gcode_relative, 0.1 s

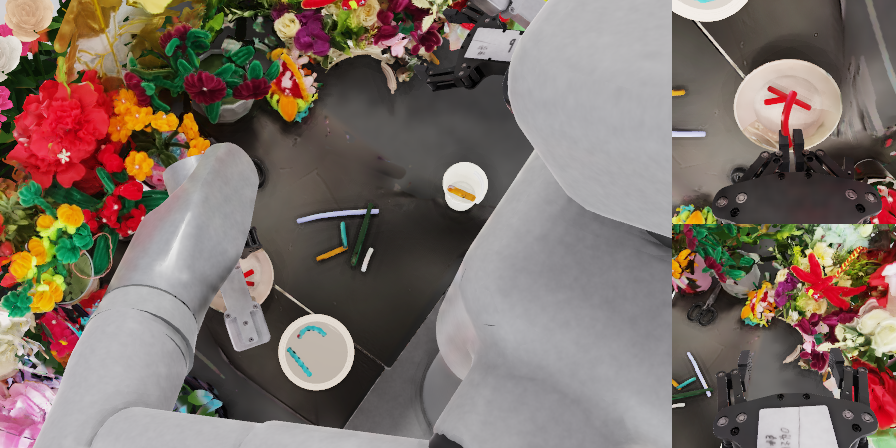R 268 -226 229, 82 11 -56, 15 -99 3, 70. L 348 96 65, 0 0 -100, 56 83 0, 4. Camera 63 261 1249, 17 -23 -96, -81 -59 0

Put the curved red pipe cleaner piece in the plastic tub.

T2 G91 G1 X0.0 Y0.6 Z-2.4 A0.0 B0.0 C0.2 S1.8
